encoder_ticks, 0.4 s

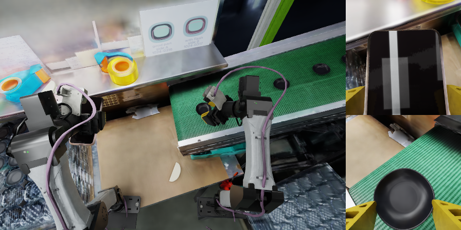R joints -4 83 98 -77 -40 -56, 309 -147 320, 41 61 -68, 87 -49 8, 55. L joints 19 68 113 -90 14 15, 217 263 416, 73 0 -69, -2 -100 -2, 78. Camera -90 -33 927, 52 3 -85, 3 -100 -2
2002,2992,3162,1172,1597,1410,55,2265,2820,3338,1021,2205,2220,78

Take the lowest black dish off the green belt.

2080,2982,3138,1143,1552,1369,48,2245,2984,3515,999,2119,2138,71
